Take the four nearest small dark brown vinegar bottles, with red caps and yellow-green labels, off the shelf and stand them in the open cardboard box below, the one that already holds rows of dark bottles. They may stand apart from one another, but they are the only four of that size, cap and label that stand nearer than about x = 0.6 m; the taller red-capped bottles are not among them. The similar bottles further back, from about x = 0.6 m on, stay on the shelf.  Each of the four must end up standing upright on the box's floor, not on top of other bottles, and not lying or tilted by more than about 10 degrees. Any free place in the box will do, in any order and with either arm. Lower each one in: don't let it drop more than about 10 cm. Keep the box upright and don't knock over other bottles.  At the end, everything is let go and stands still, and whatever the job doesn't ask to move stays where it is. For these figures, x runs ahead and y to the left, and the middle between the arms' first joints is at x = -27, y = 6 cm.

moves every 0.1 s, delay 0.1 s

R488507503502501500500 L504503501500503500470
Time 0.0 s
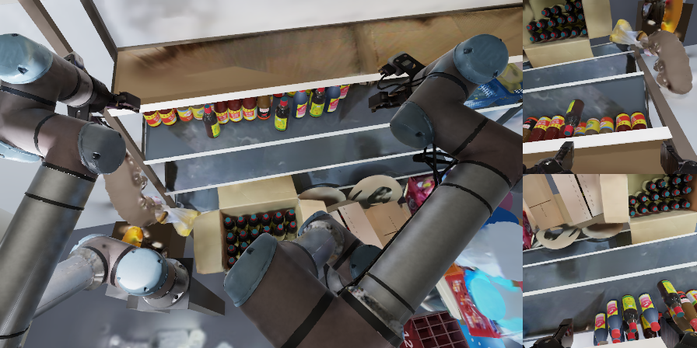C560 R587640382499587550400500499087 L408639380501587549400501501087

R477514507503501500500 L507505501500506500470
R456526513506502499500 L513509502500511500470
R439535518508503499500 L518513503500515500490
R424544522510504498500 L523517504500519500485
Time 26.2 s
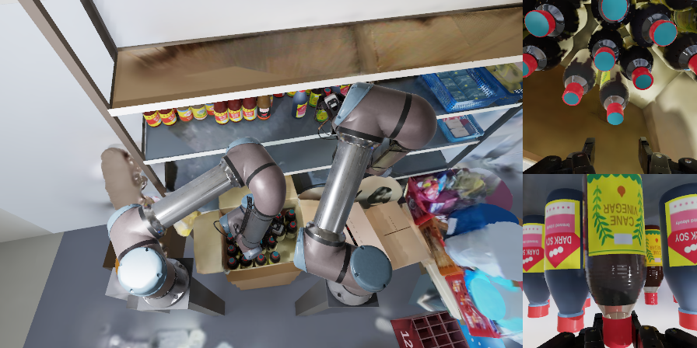C560 R568704469481509598402500481028 L514837341532587462576500565048

R501500498500500500540 L483442520500492500510
R501500498500500500540 L482442521500490500500
R501500499500500500540 L482443522500489500500
R500509500496500500540 L481443522500487500500
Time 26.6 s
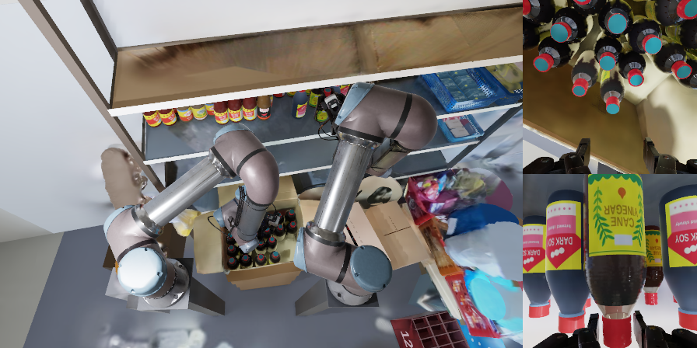C560 R568704469481509598402500481046 L510823346535587464571500570058

R500517500492500499533 L481444523500486500500
R500533501485500498519 L480444523500485500500
R500544501480500497519 L480444523500485500500
R499550501477500496509 L480444523500485500500
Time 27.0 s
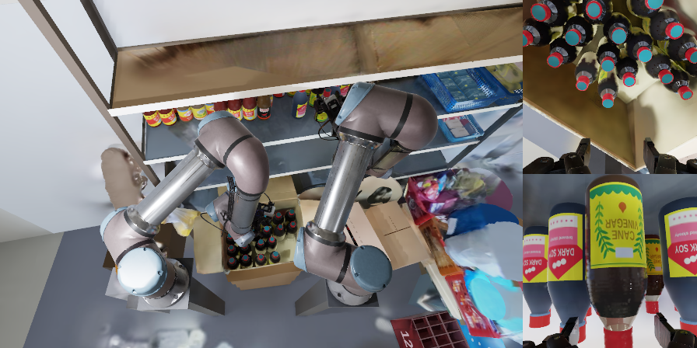C560 R569708468482515597402500481082 L506810351539587468563500577058

R498552501477500496500 L480444523500484500500
R498547500482500497500 L480444523500484500500
R498542500488500498500 L480444523500484500500
R499529500493500499500 L480444523500484500500
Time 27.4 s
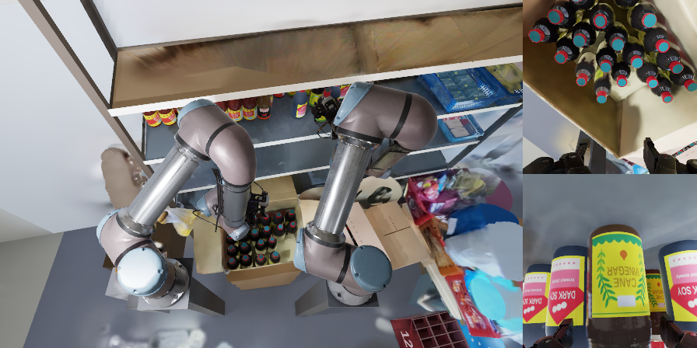C560 R569720469483533593402500482087 L501797357543587474553500585058

R499520500496500499500 L480445523500484500500
R499512501498500499460 L480445523500484500500
R499506502499500499460 L480445523500484500500
R499503502499500500460 L480445523500484500500
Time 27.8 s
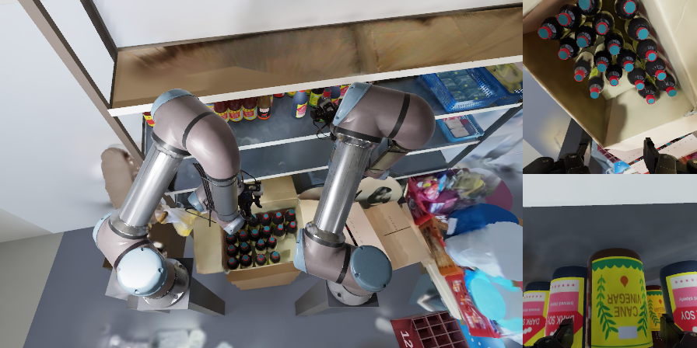C560 R568726468483537591402500482087 L497784363546587480541500591058

R499501502 L479445523500484500500
R499501502500500500460 L479445523500484500500
R499500501500500500460 L479445523500484500500
R500488497500500500460 L479444522500484500500
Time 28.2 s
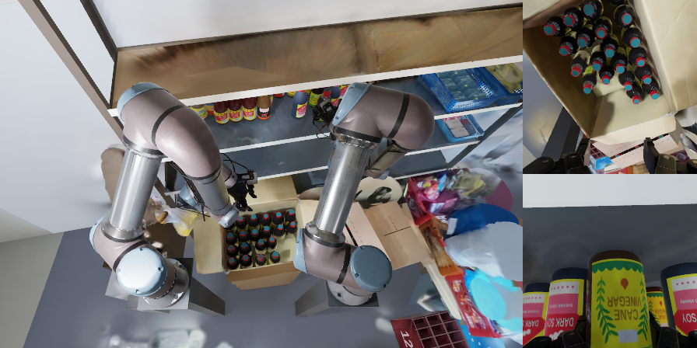C560 R568727469483537591402500482059 L492770368548586486529500596058

R501477493500500500460 L479444522500484500500
R503473474 L479445522500484500500
R505470457 L479445522500484500500
R493477436501496500490 L480445522499484500500
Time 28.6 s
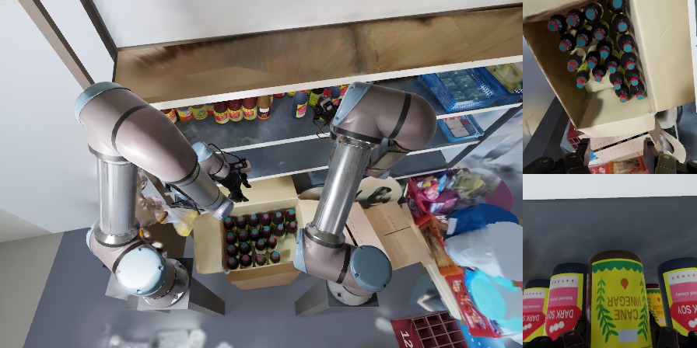C560 R568724467483538591402500482059 L487757374550586492516500599058

R480484420501492500490 L481445523499484500500
R456490418501486500490 L484444523499485500500
R436494421501481500490 L487443524500486500500
R420496427501478500490 L491442523500487500500
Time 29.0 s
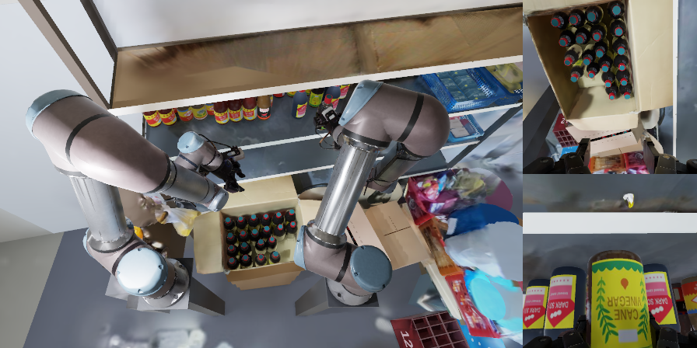C560 R564720450478538590403500476059 L483744379550586498503500600058

R410497432501476500490 L495442523500488500500
R404498434501474500490 L500442523500490500500
R402499436501474500490 L505442523500491500500
R402506437501474500490 L512444522500493500500
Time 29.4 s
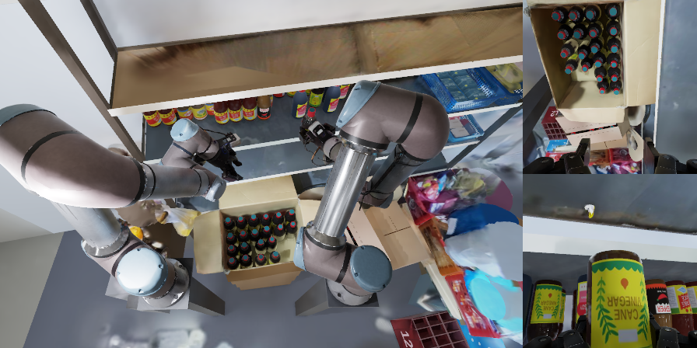C560 R544720433461538584409499458059 L482731385550586503493500600058

R403514438501474500490 L517445521500495500500
R406526439501475500490 L521449519500497500500
R408536440501475500490 L524452517
R412541443501476500490 L523458514
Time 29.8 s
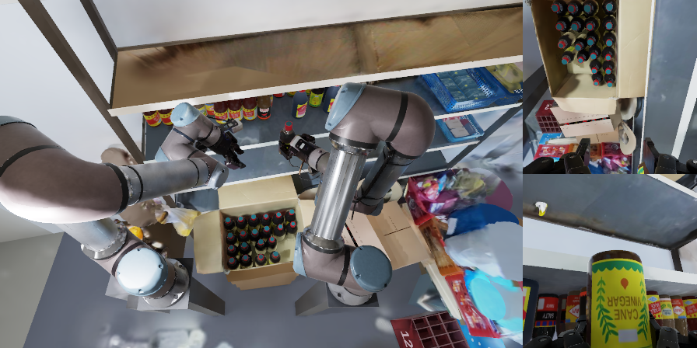C560 R521724418444538573421500439059 L485718391550586506488500599058

R416543446501477500490 L522463512
R430538454500481500490 L518471509
R442532462501484500490 L515476507
R461521474501490500490 L510484505
